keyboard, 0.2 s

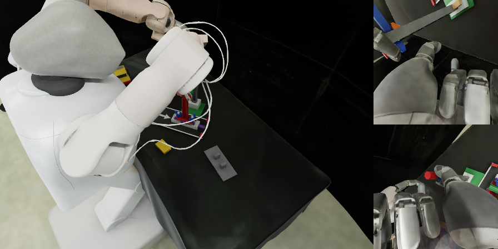R 38 640 871, 65 51 56, 64 3 -77, 39, tips -48 -73 200, -45 -120 199, -22 -78 97, -3 -80 91, 16 -85 80. L -4 710 950, 23 87 -44, 32 36 88, 40, tips -46 73 197, -45 122 198, -25 78 97, -3 80 93, 15 86 83. Camera 950, -1 79 61, 100 1 0

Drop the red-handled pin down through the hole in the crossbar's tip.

R> a3 r4 s3 z3 L> z2
